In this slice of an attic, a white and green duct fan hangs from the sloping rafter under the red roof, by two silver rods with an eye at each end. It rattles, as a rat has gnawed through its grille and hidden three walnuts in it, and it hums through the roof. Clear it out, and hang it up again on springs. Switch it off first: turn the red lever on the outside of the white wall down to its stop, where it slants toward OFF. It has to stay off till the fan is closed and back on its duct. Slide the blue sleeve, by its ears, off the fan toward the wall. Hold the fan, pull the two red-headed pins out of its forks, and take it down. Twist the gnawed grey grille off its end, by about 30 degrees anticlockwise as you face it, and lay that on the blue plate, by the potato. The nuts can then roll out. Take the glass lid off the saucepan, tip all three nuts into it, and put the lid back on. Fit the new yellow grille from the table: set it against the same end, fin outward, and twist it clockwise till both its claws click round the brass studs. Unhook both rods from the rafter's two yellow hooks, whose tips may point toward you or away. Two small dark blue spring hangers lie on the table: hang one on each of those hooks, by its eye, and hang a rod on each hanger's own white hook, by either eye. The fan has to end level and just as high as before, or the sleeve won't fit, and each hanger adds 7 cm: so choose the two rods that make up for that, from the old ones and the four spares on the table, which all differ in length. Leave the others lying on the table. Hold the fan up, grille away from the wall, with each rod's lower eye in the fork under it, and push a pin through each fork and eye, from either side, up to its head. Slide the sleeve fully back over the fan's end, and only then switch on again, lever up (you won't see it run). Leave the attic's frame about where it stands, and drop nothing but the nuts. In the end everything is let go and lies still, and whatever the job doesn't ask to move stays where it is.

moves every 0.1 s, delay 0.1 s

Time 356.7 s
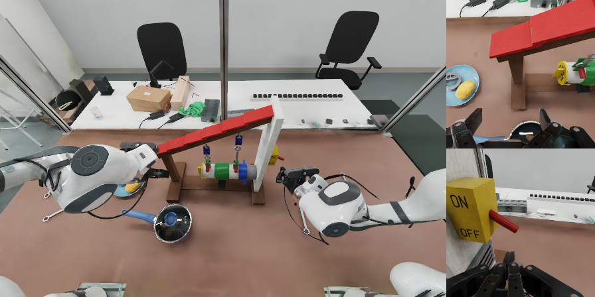C551 R569675358488547588599498515000e673581268 L430656339501591542600500496086e363561218

R496482517505501503500
R497482517505501503500
R497482517505501503500
R497482517505501503500
R497482517505501503500
R497482517505501503500
R497484515505501502500
R497489510503500501500
R498495505
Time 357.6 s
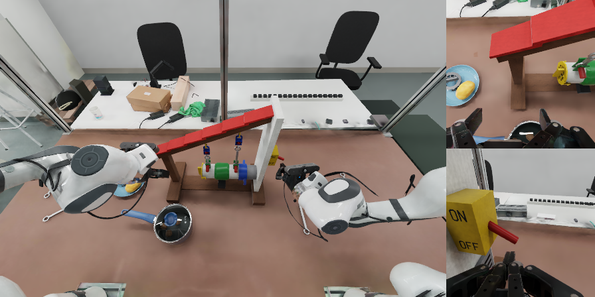C551 R569672362487543589599500514000e673581268 L430656339501591542600500496086e363561218

R500498502
hold
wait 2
R499503510
R498507520
R497500522
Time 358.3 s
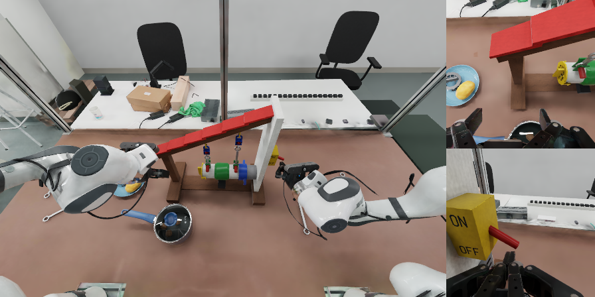C551 R568671363487542590599499514000e672582268 L430656339501591542600500496086e363561218

R495491520
R495480512
R497474507
R499469504
R503466501
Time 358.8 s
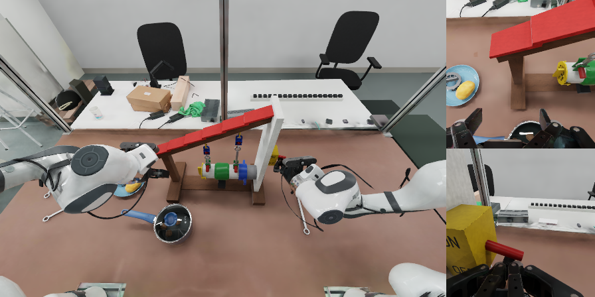C551 R567668369486541590599501515000e671582270 L430656339501591542600500496086e363561218

R504465501
R504464501
R504473501
R504481501
R502482502
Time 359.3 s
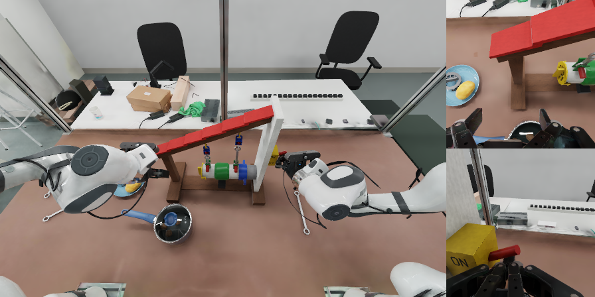C551 R567661369487543589599501514000e673581266 L430656339501591542600500496086e363561218

R501483502
R501492501
R501502501
R502505492
R504507482
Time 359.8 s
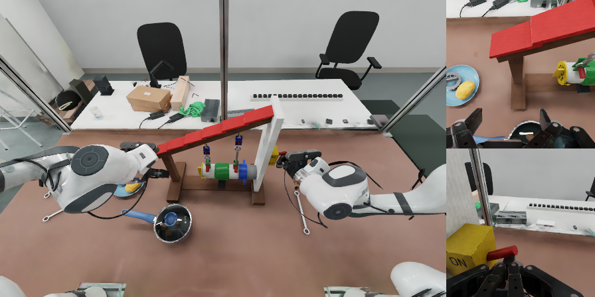C551 R568660368488544589599499514000e673580265 L430656339501591542600500496086e363561218

R507503469502500501514
R510499459501501501511
R512500464501501502510
R513499466500502502540
R514501469498503502540
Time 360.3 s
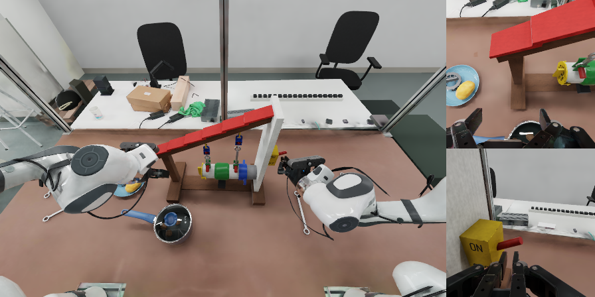C551 R567657360486541590599498517012e675579260 L430656339501591542600500496086e363561218

R513501471497503503540
R512501473497503502529
R512503479497502502517
R512503481497502501537
R512504483497502501532
